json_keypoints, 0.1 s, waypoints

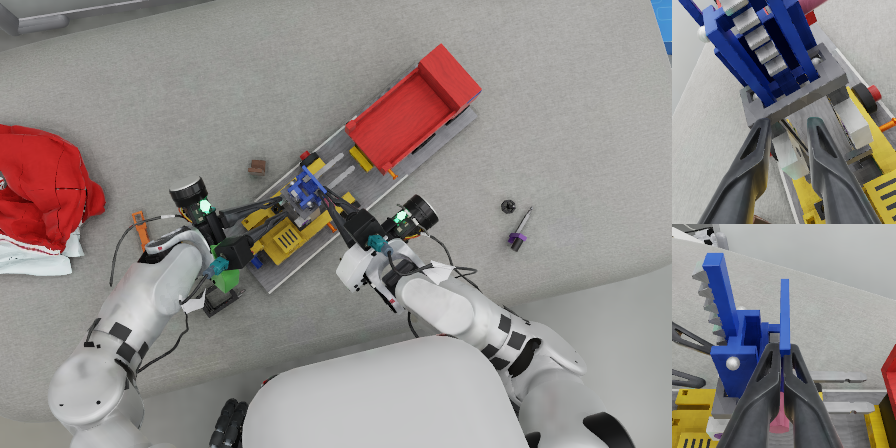R 312 -13 182, 86 45 -26, 47 -88 1, 4. L 313 54 135, 27 -92 -28, -90 -14 -41, 18. Camera 204 9 1023, 9 -3 -100, -22 -97 1
{"right": {"points": [208.9, -67.1, 213.1, 306.1, -2.9, 181.9, 317.2, -23.9, 182.2]}, "left": {"points": [280.9, 164.8, 168.9, 295.5, 51.4, 127.7, 329.9, 56.6, 143.2]}}

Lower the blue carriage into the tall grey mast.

{"right": {"points": [209.1, -67.6, 207.5, 307.2, -5.0, 176.4, 316.5, -22.7, 176.7]}, "left": {"points": [280.8, 164.6, 169.1, 295.9, 51.3, 128.0, 329.6, 56.4, 143.2]}}
